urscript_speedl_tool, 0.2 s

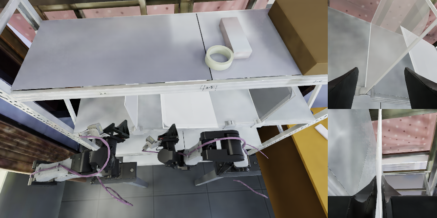R 28 794 316, -13 5 99, 14 -99 7, 5. L -215 663 280, -2 2 100, 90 -43 2, 67. Camera 884, -2 88 47, 100 2 0

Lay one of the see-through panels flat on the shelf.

speedl(in_tool([0.097, -0.101, 0.013, 0.05, -0.01, -0.31]), a=5) # right
rq_move(254) # right
speedl(in_tool([-0.029, 0.037, -0.004, -0.12, -0.01, 0.27]), a=5) # left
rq_move(68) # left
